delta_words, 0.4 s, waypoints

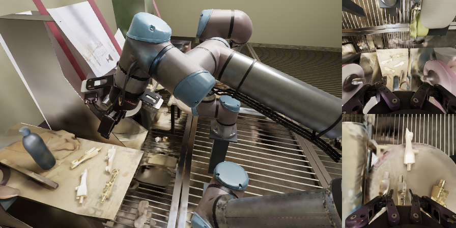R 255 713 1241, 0 100 0, -18 0 -98, 49. L -175 352 391, -46 88 10, -26 -2 -96, 88. Camera 768, -1 62 79, 100 1 0

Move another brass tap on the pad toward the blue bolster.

R down 19 near 2 tipaway 0 close 4
